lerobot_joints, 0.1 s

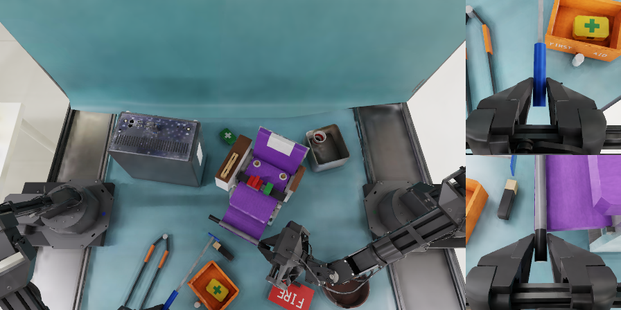R joints 32 11 38 -76 42 119, -96 -66 82, 34 67 -66, 88 -47 -2, 12. L joints -60 24 11 36 82 -130, -247 184 87, 58 -36 -74, -54 -84 -2, 14. Camera -189 14 860, 42 1 -91, 1 -100 0
{"right_j1.pos": 32.4, "right_j2.pos": 10.5, "right_j3.pos": 37.6, "right_j4.pos": -75.5, "right_j5.pos": 42.4, "right_j6.pos": 119.2, "right_grip.pos": 16, "left_j1.pos": -60.1, "left_j2.pos": 23.9, "left_j3.pos": 10.5, "left_j4.pos": 35.6, "left_j5.pos": 81.7, "left_j6.pos": -129.6, "left_grip.pos": 19}

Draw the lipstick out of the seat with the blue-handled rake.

{"right_j1.pos": 30.6, "right_j2.pos": 14.2, "right_j3.pos": 40.2, "right_j4.pos": -80.8, "right_j5.pos": 38.9, "right_j6.pos": 125.1, "right_grip.pos": 9, "left_j1.pos": -62.6, "left_j2.pos": 32.9, "left_j3.pos": 11.2, "left_j4.pos": 37.7, "left_j5.pos": 85.3, "left_j6.pos": -143.4, "left_grip.pos": 0}
